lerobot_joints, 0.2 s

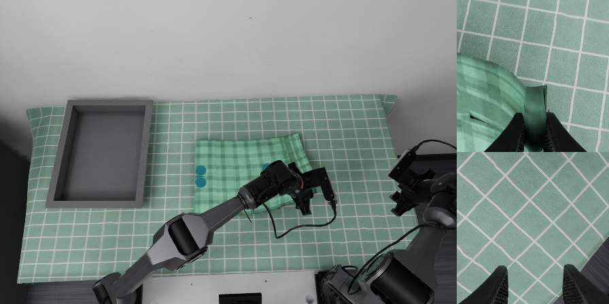R joints -45 83 -62 11 63 -95, 229 -475 170, 25 -2 -97, 68 -70 19, 36. L joints -60 136 -132 -13 63 25, 251 -233 133, 6 -47 -88, -99 -15 1, 11. Camera 13 3 1046, 38 -2 -93, -5 -100 0
{"right_j1.pos": -45.0, "right_j2.pos": 82.7, "right_j3.pos": -61.7, "right_j4.pos": 11.4, "right_j5.pos": 63.4, "right_j6.pos": -95.5, "right_grip.pos": 36, "left_j1.pos": -60.4, "left_j2.pos": 136.4, "left_j3.pos": -132.3, "left_j4.pos": -13.2, "left_j5.pos": 63.3, "left_j6.pos": 24.6, "left_grip.pos": 11}

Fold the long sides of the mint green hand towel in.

{"right_j1.pos": -45.0, "right_j2.pos": 82.7, "right_j3.pos": -61.7, "right_j4.pos": 11.4, "right_j5.pos": 63.4, "right_j6.pos": -95.5, "right_grip.pos": 35, "left_j1.pos": -63.9, "left_j2.pos": 142.6, "left_j3.pos": -139.2, "left_j4.pos": -11.4, "left_j5.pos": 64.6, "left_j6.pos": 22.0, "left_grip.pos": 0}
